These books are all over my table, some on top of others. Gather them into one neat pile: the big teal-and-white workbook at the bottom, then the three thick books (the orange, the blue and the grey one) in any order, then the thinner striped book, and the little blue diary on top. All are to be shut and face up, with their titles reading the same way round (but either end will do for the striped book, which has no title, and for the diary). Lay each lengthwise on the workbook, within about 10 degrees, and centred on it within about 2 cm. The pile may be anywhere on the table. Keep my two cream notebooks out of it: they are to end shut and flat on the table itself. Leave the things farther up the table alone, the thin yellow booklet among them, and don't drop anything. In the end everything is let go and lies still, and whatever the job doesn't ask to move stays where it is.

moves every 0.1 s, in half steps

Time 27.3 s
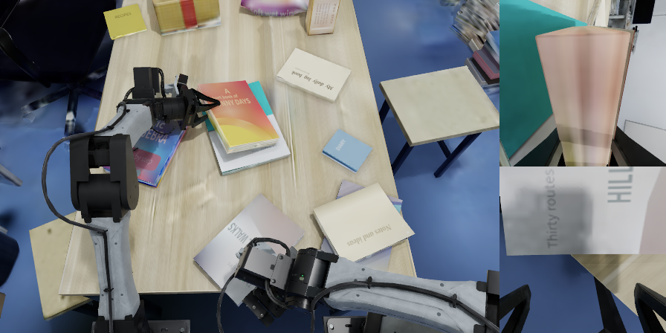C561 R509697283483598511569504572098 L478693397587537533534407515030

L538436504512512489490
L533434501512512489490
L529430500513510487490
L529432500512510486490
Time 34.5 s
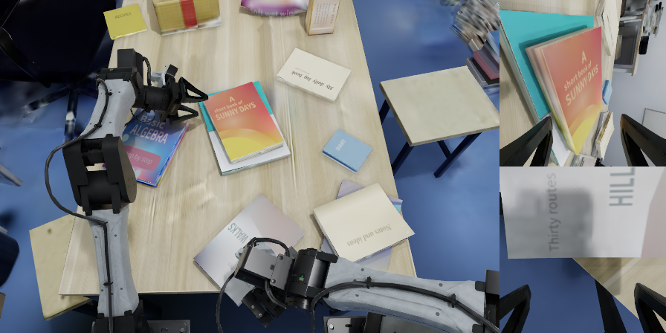C561 R508699284481598512569505572098 L467688395584550522549413510064

R503556499 L501508498
R507552497 L501508498
R503536499 L500506500
R503528499 L500504500
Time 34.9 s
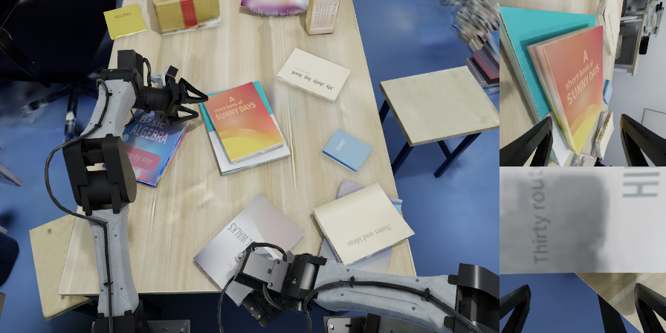C561 R508707284482598511569504572098 L467689395584550521549413510064

R502524501
R499522504
R493518510
R490516515
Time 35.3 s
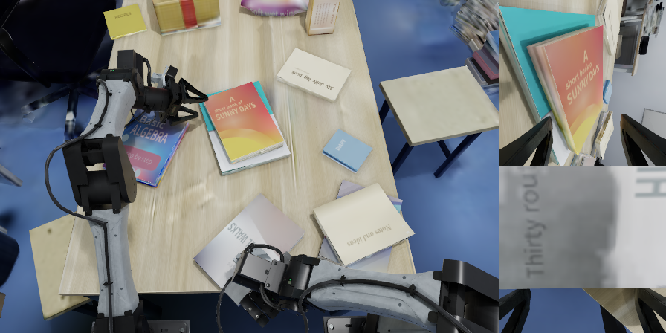C561 R507710284483598511569504572098 L467689395584550521549413511064

R470504523501518498500
R451496529500534500500
R438494535499548502500
R431492538497556505500
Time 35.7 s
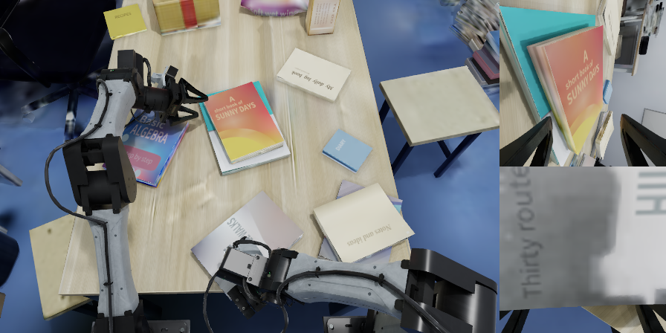C561 R501711288488598514578501562098 L467689395584550521549413511064

R425492546498560506500
R421492552500562507500
R424492562502564508500
R434492571504566505500
